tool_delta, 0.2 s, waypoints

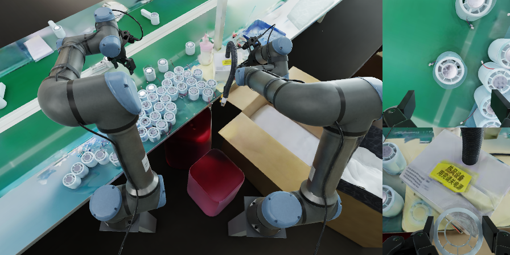R 259 884 847, -37 83 43, 76 0 65, 59. L -339 855 790, 0 100 0, 89 0 -45, 87. Camera 1019, 0 88 48, 100 0 0

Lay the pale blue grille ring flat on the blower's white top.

R526521523484502524460 L500500500500500500500
